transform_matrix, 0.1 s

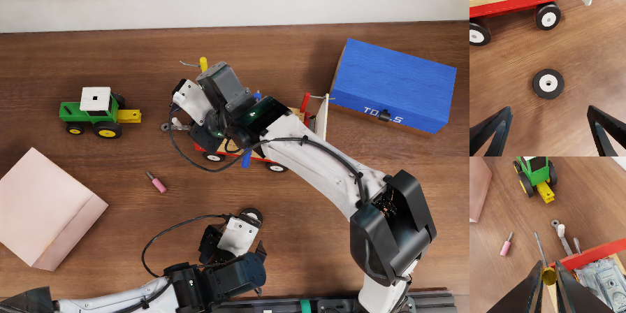R 379 96 166, 34 55 -77, 85 -53 -1, 14. L 160 7 74, 63 -35 -70, -48 -88 0, 81. Camera 23 28 898, 36 -2 -93, -4 -100 0
right matrix: 0.414 0.847 0.335 0.379 0.645 -0.532 0.548 0.096 0.642 -0.010 -0.766 0.166; gripper: 0.014
left matrix: 0.610 -0.483 0.629 0.160 -0.334 -0.876 -0.349 0.007 0.719 0.003 -0.695 0.074; gripper: 0.081

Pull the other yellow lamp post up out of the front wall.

right matrix: 0.415 0.843 0.343 0.378 0.648 -0.538 0.539 0.094 0.639 -0.001 -0.769 0.196; gripper: 0.007
left matrix: 0.610 -0.483 0.628 0.160 -0.334 -0.875 -0.349 0.007 0.719 0.003 -0.695 0.074; gripper: 0.080
